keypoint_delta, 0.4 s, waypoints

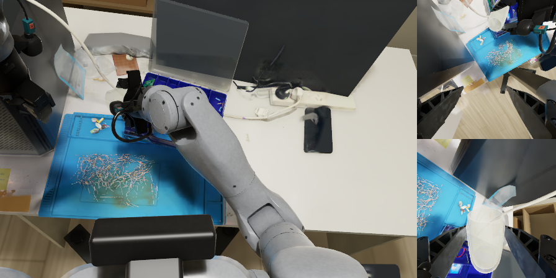R -121 684 469, -56 65 51, -16 -69 70, 56. L -256 532 324, 0 100 0, 86 0 -52, 83. Camera 843, 12 87 48, 99 -14 0

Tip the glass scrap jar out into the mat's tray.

R621513499453444529503464515 L503504504462500518534500482
